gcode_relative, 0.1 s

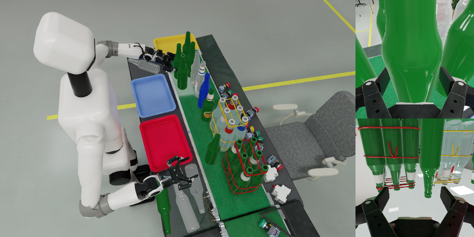R 387 -304 230, 98 20 0, -20 98 0, 88. L 488 395 166, 86 -36 -35, -39 -92 0, 80. Camera 227 -661 1215, 13 53 -84, 97 -23 0

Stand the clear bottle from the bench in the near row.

T1 G91 G1 X0.0 Y0.0 Z0.0 A0.0 B0.0 C0.0 S88.4
T2 G91 G1 X-6.8 Y2.9 Z-0.1 A0.2 B0.1 C0.1 S80.2
